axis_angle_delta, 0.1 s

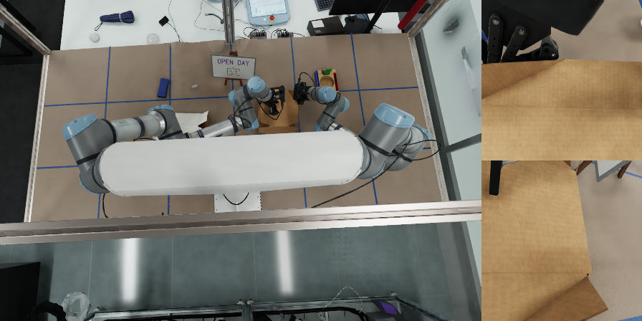R 548 -375 109, 45 33 -83, 89 -15 42, 0. L 449 -255 145, -2 -44 -90, -100 5 0, 61. Camera -189 -24 1645, 22 0 -98, -6 -100 -1

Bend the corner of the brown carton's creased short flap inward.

right position: -1.2 -1.2 4.6; rotation: 0.48 0.82 0.32 20.6; gripper: 0.0
left position: -0.1 0.1 -0.2; rotation: 0.86 0.51 0.10 0.2; gripper: 6.0
